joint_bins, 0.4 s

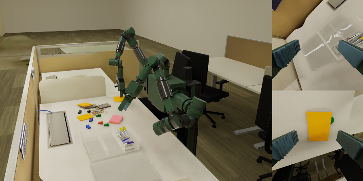R joints 65 70 -46 -119 138 75 68, 312 -349 78, -6 -26 -96, -13 -96 27, 86. L joints -24 56 -39 -107 -89 125 -29, 536 378 279, 57 2 -82, -51 -78 -38, 86. Torso joints 509. Base. Head -18 46. Camera 902 1463 791, -35 -87 -34, -93 37 0

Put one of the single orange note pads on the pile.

126 126 120 120 122 119 133 255 128 128 128 128 128 128 128 255 128 128 128 128 128 128
